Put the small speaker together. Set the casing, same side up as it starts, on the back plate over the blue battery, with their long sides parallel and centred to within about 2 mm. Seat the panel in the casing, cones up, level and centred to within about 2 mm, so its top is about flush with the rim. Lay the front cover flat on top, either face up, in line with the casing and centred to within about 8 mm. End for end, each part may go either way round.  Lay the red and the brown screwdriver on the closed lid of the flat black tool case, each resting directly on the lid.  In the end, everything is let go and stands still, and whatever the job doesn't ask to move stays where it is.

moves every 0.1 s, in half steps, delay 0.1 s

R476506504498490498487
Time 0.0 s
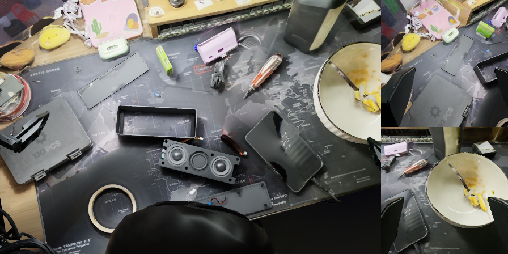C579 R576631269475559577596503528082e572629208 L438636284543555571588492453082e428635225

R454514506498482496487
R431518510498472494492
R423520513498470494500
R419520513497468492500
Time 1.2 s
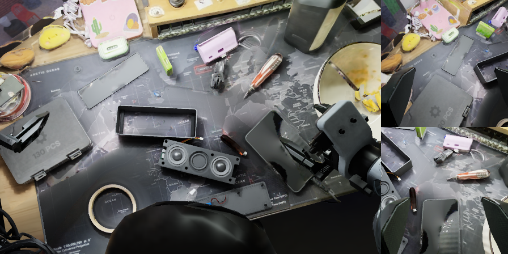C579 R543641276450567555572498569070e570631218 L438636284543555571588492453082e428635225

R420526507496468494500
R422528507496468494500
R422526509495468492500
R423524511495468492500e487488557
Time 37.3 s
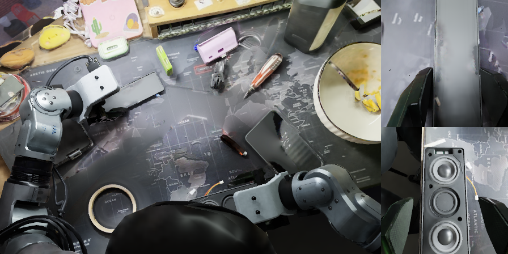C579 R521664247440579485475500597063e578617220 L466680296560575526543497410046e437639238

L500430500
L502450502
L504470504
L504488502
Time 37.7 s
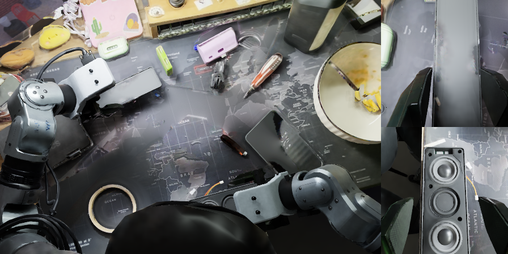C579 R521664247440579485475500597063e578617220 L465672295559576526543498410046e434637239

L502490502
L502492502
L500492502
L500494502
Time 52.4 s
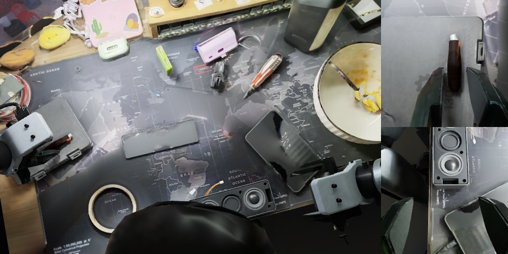C579 R547657251440578485475500597063e581604215 L436674271545586524552497414023e419617217

L500444502
L506434505
L507432507
L506434505
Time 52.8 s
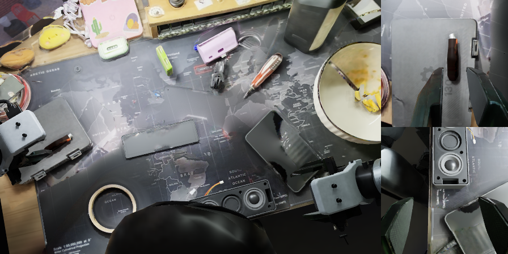C579 R547657251440578485475500597063e581604215 L435667270543587523552498414023e419613216

L504454506
L504476504
L504490504
L504496502
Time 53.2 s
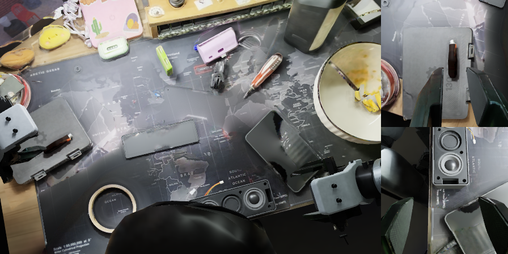C579 R547657251440578485475500597063e581604215 L435660271543587524552498414023e418611215

L502496500
L502496500
hold
hold
hold
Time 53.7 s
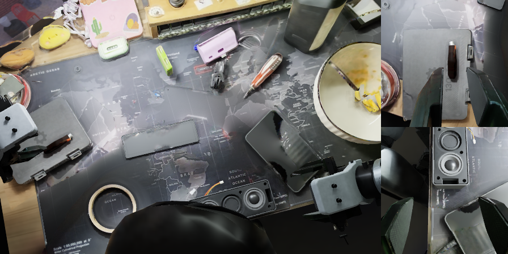C579 R547657251440578485475500597063e581604215 L436660271544587524552498414023e418611215

hold
L525502508500498500514
L548502516502496498514
L572504520502494496508
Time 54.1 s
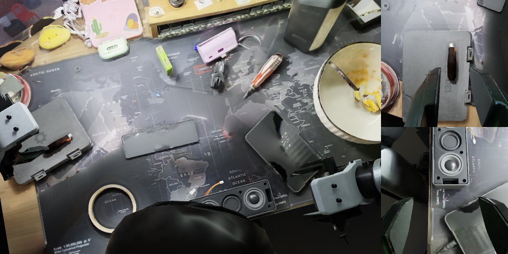C579 R547657251440578485475500597063e581604215 L438659272544586525552498415032e418611216

L578508520501492494500
L580508517499492494500
L580512515499492494500
L579514511498494496500
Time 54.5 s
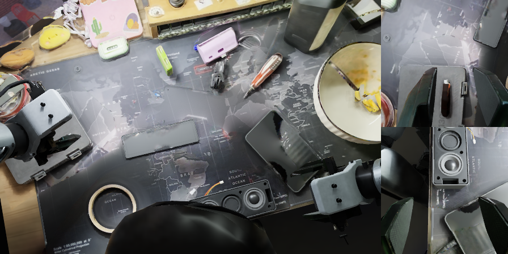C579 R547657251440578485475500597063e581604215 L451658278546583531556500417037e419614223

L579516509496494496500
L579520507494494497500
L577520508494494497500
L575520508496494498500
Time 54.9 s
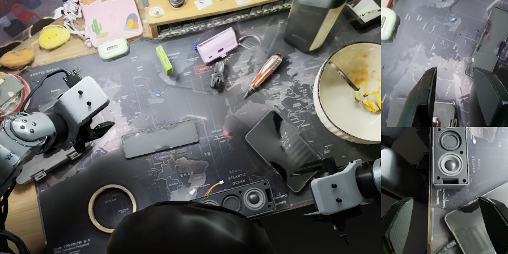C579 R547657251440578485475500597063e581604215 L466658283548580536559500419037e422620234

L575518510498494498500
L575516512498494500500
L572512516500494500500
L572510518500496500500e562532549
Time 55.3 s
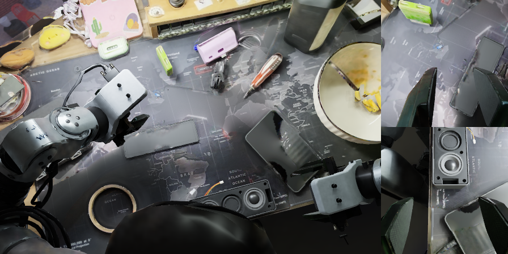C579 R547657251440578485475500597063e581604215 L480660287550578538563498422037e431631244

L572510518502496500500e556518541
L576506524504496500500
L586504521504496496500
L582502523504496498500
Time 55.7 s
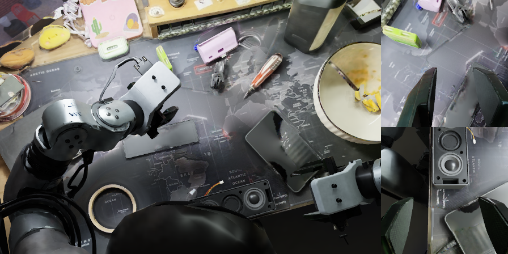C579 R547657251440578485475500597063e581604215 L493661291549577541566498425037e442635251

L578502526506494498500e551498532
L581500527508496497500e545490532
L583500527508496497500
L587500527508496495500
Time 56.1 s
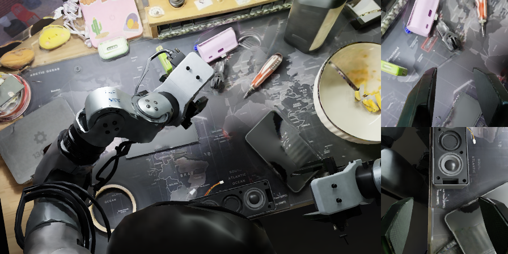C579 R547657251440578485475500597063e581604215 L506662295550575544569497427037e452636256

L583498531510494497500
L579496533510492497500
L579494533510494499500
L552494526510496499500
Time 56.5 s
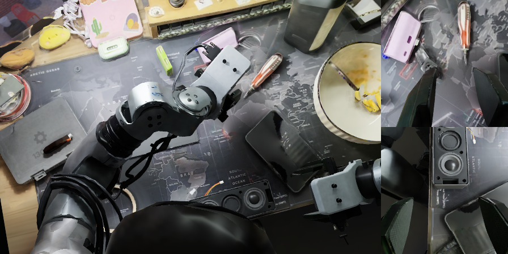C579 R547657251440578485475500597063e581604215 L520663299550573547572495430037e463636259

L548494522510498499500
L548492520510498499500
L552490522510498499500
L542490517510500499500
